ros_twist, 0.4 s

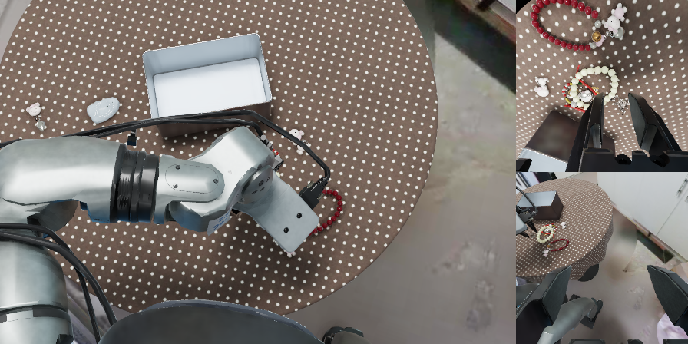R 156 -277 192, 75 35 -56, 36 -93 -10, 82. L 239 46 47, 0 0 -100, -83 56 0, 25. Camera 103 7 718, 25 4 -97, 16 -99 0

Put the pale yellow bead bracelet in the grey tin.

right_twist: {linear: {x: 0.000, y: 0.000, z: 0.000}, angular: {x: 0.00, y: 0.00, z: 0.00}}
right_gripper: {position: 0.082}
left_twist: {linear: {x: -0.001, y: 0.006, z: -0.055}, angular: {x: 0.00, y: 0.00, z: 0.01}}
left_gripper: {position: 0.024}
